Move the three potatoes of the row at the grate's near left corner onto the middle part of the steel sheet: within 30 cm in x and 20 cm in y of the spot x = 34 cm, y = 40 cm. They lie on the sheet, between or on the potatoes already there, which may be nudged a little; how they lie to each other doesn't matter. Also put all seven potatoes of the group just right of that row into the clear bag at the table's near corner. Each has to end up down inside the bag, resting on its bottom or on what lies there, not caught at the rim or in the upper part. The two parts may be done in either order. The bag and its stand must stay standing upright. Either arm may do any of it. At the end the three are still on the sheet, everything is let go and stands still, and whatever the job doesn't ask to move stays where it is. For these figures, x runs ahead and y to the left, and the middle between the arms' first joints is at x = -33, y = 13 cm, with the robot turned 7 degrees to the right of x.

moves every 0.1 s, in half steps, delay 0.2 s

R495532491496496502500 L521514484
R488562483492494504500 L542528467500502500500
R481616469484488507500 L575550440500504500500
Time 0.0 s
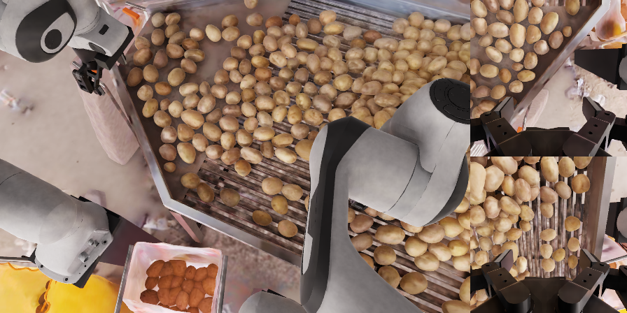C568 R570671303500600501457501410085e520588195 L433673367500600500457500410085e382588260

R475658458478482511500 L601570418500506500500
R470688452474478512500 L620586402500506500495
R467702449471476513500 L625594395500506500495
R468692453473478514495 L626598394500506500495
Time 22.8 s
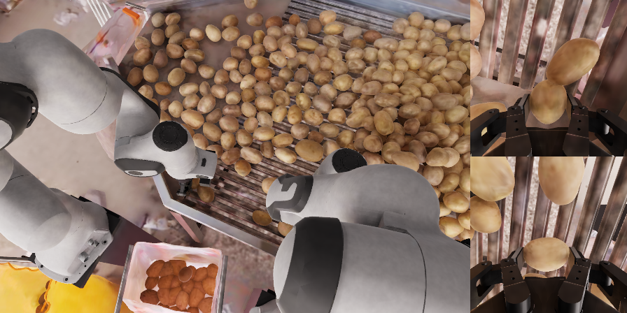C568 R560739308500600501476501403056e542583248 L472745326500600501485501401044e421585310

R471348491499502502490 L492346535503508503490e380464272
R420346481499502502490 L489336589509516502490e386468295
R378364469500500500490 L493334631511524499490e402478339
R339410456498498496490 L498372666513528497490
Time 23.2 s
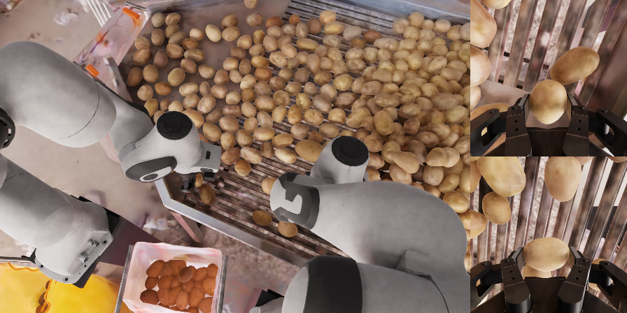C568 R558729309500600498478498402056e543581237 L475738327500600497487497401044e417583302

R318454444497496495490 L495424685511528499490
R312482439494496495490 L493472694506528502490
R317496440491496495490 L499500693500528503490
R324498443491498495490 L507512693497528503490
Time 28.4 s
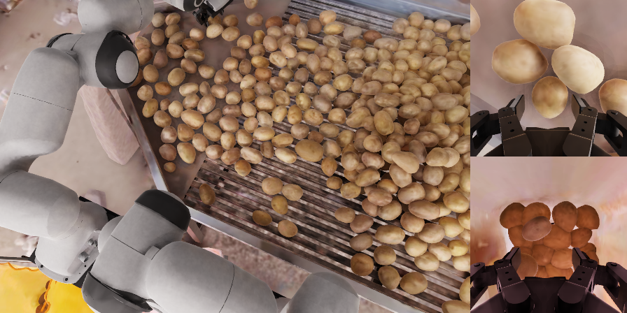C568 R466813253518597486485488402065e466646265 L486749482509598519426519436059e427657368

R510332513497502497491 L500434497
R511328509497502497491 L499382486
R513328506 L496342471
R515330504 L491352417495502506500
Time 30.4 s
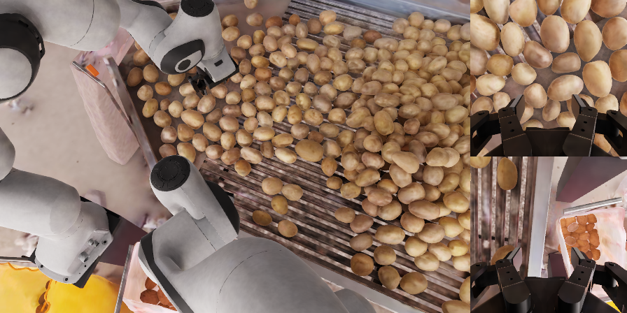C568 R490717291509599492468496405065e536580220 L489722389504600504416506445059e416590326

R687494509480510509500 L459486301505498504500
R689496500480510509500 L460488304505498504500
R671514490481508508500 L460488309507498504500
R654530486482506509500 L461490315507500504500
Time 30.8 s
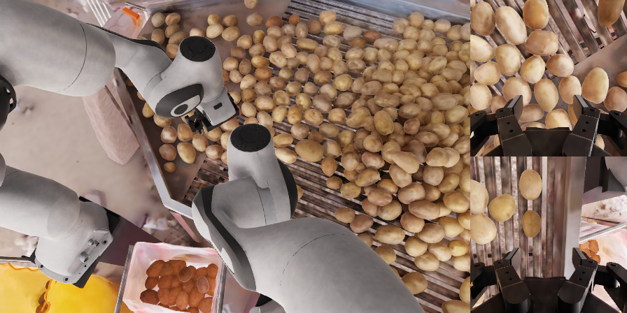C568 R518716297502598482459484410067e541580219 L489722356502600499415501447063e415583307

R605554483485502506500 L460506338509498502500
R566574479489498504500e482494591 L462522357509496502500
R532564490492496501500 L464548408507494501500e495500481
R514546496494494501500 L473570452507492498500e528504538
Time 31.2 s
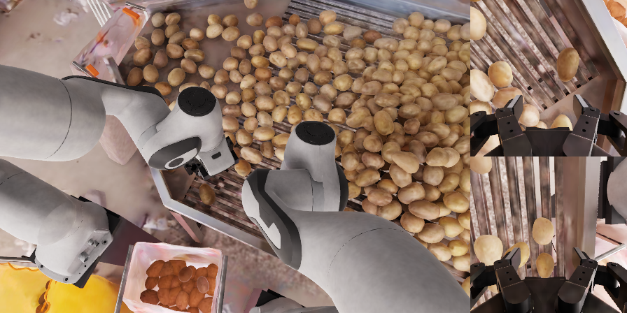C568 R539720294497597475454477414067e543580220 L488722326500600497413498451063e412581290

R506526505497494500500 L479558488504492498500
R504514511 L484544500501492498500
R504506514 L491526505500492497500
R505506512 L494514511503492497500
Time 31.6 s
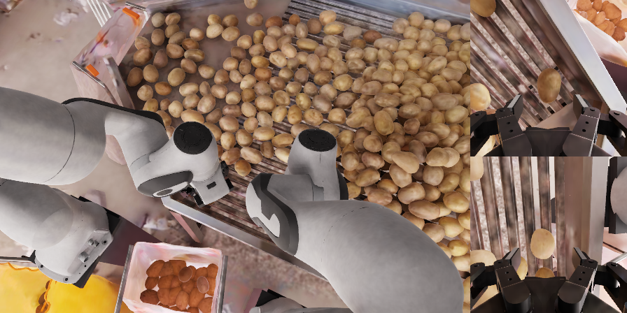C568 R542726292499596472454474415067e541580227 L485729316499600499412498452063e413581288

R504504511 L494508513504492498500
R501504508 L494506513505492497500
R499502507 L493506512504494498500
R498502506 L491506508
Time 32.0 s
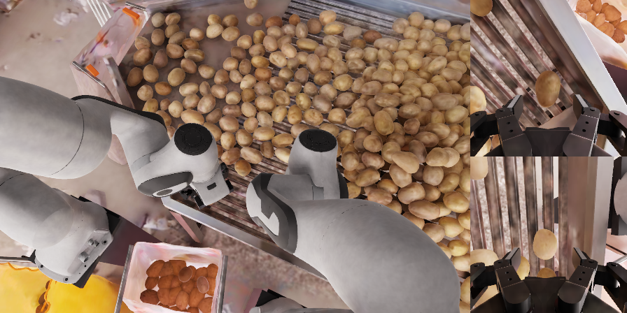C568 R542726292499596473456475414067e540580228 L485731316499600499413499451063e415581291

R499500504 L492504504
L496502502
hold
hold
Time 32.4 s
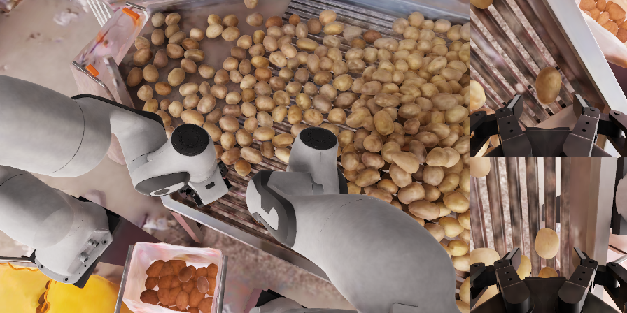C568 R542727293498596472456474414067e540580230 L484732317500600500414500449063e415581292

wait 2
R498528490 L507512495490514502500
R497558482 L510526490479528506500
R495580475 L513546487479528506500
R495592468 L514564486479522506500
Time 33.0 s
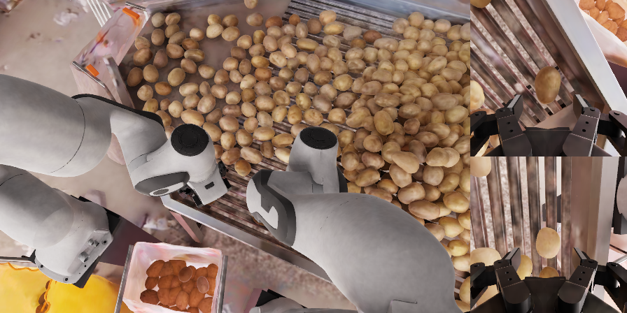C568 R542728294498596473456475414067e540580231 L483732317499600499413499451063e416582293

R496570473 L514572486483514504500
R496544483 L514574486487506503500
R495520493 L516554487492500501500
R493506499 L517532486494500501500
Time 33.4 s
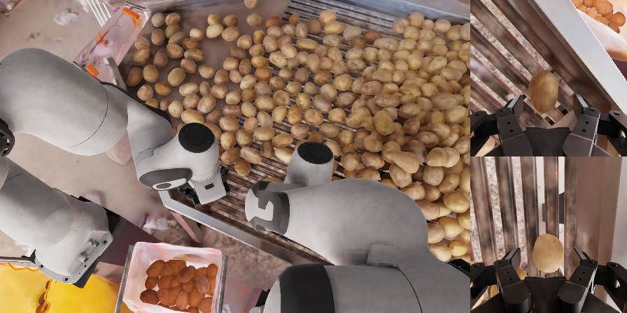C568 R543738290498596473456474414067e539581242 L483740316496600494408494461063e421584304

R492500501502500501460 L519512490
R494498501502500501460 L518500497
R498498499500500500460 L517496501500500500460
R501498498500500500460 L514496501500500500460
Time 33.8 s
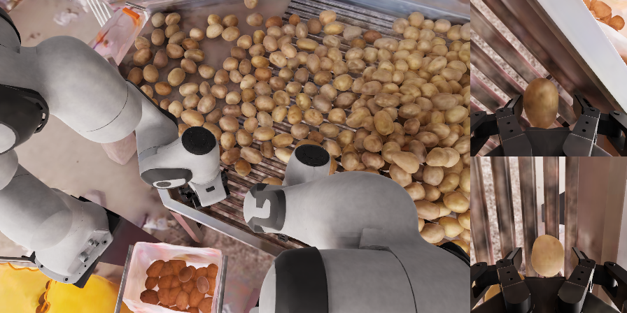C568 R542740290498596472456474414059e538582245 L483746314495599490408492461063e427588313

R503498497500500500460 L510498500500500500460
R503498497500500500460 L504500498499500502460
R503498497500500500460 L500502497499500502460
R503498497500500500460 L500502497499500502460
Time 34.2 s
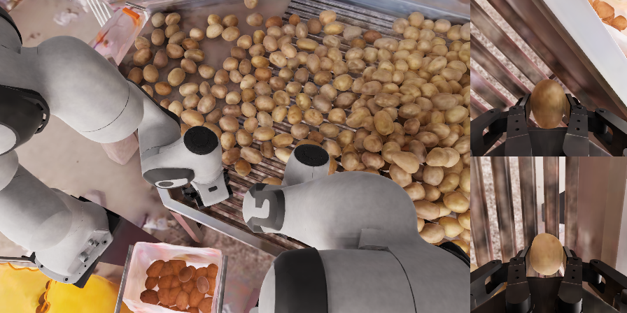C568 R541740290498596473456474414040e538582245 L485745315496600491408493461041e427588313

L500502497499500502460
hold
hold
hold
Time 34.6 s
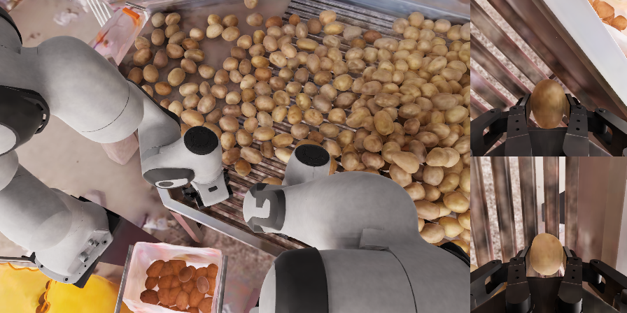C568 R542740290498596473456474414040e539582245 L485745315496600491408493461041e426587312

hold
L502470501
L502438504
R501468508 L504388524
R503438518 L499346548504504501490
R487392531 L492348605513506500490
R476356545503498500490 L486364646518506497490
